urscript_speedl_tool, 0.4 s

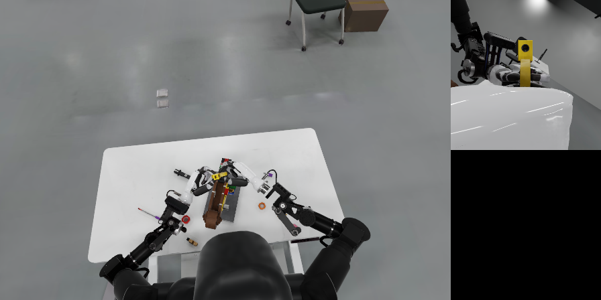R -39 878 399, -97 -1 -24, -20 -51 83, 10, tips -56 137 182, -63 167 193, -55 135 143, -77 133 138, -98 136 136. L -55 872 391, 95 -31 4, -20 -50 84, 10, tips 23 139 189, 29 170 200, 30 137 150, 52 135 148, 72 138 148. Camera 1229, -2 87 50, 100 2 0

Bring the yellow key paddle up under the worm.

speedl(in_tool([0.000, 0.001, 0.000, 0.00, 0.00, 0.01]), a=5) # right
rq_move(176) # right
set_thumb([-0.002, -0.005, 0.002]) # right
set_index([-0.006, 0.018, 0.005]) # right
set_middle([0.000, 0.000, 0.000]) # right
set_ring([0.000, 0.000, 0.000]) # right
set_little([0.000, 0.000, 0.000]) # right
speedl(in_tool([0.001, 0.002, 0.000, 0.00, 0.00, 0.01]), a=5) # left
rq_move(255) # left
set_thumb([0.000, 0.000, 0.000]) # left
set_index([0.000, 0.000, 0.000]) # left
set_middle([0.000, 0.000, 0.000]) # left
set_ring([0.000, 0.000, 0.000]) # left
set_little([0.000, 0.000, 0.000]) # left
